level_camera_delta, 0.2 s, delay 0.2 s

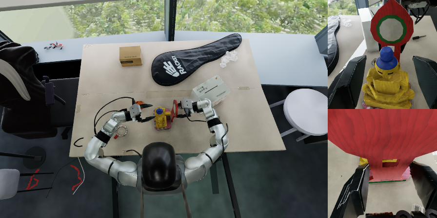R 58 919 308, -89 46 -9, -8 2 100, 48. L -62 845 286, 95 17 27, 26 5 -96, 54. Camera 1039, 0 94 33, 100 0 0

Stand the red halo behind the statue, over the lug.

R498503499500499500457 L500500500500500500499
